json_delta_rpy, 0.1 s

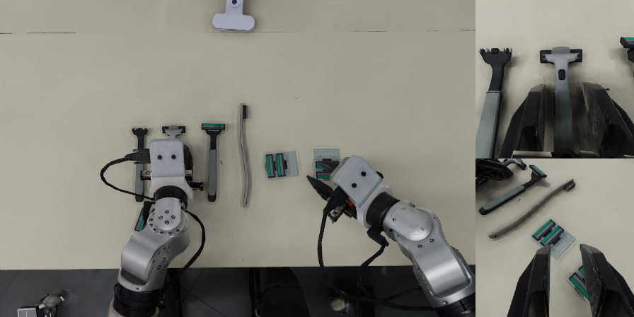R 280 -152 84, 55 64 -54, 75 -66 -2, 24. L 334 75 12, 80 1 -60, 0 -100 -2, 30. Camera 159 -31 852, 19 0 -98, -2 -100 0

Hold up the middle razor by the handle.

{"right": {"grip": 0.34}, "left": {"position": {"x": 0.3, "y": 1.3, "z": 0.1}, "rotation": {"roll": -0.1, "pitch": 0.0, "yaw": 0.1}, "grip": 0.33}}
